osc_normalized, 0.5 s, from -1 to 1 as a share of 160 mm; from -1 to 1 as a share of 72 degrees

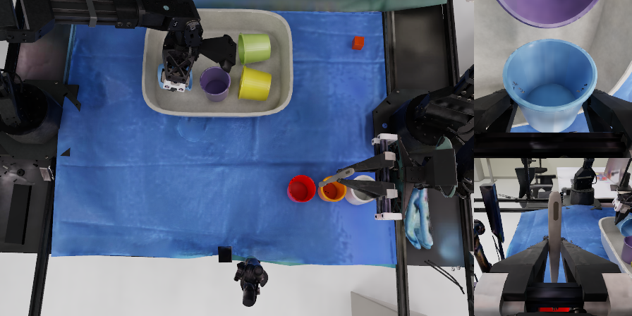R -157 -220 244, 1 100 0, 100 -1 0, 10. L 101 133 84, -18 29 -94, -98 0 18, 59. Camera -270 -28 896, 21 0 -98, 2 -100 0

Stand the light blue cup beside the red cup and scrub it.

[0.000, 0.000, 0.000, 0.000, 0.000, 0.000, 1.00, -0.277, -0.514, 0.286, -0.410, -0.130, -0.025, 0.47]
